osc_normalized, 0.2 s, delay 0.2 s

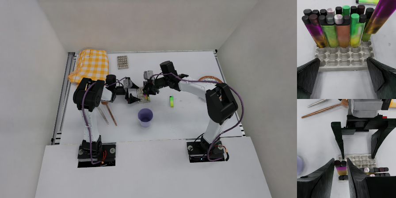R 311 34 133, -6 92 -39, 100 8 3, 22. L 361 74 27, 10 -98 -17, -99 -10 0, 90. Camera -153 38 917, 47 -3 -88, -4 -100 2

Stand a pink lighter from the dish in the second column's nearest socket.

[0.004, -0.001, -0.011, -0.008, 0.002, -0.007, 0.82, 0.000, 0.000, 0.000, 0.000, 0.000, 0.000, -0.87]
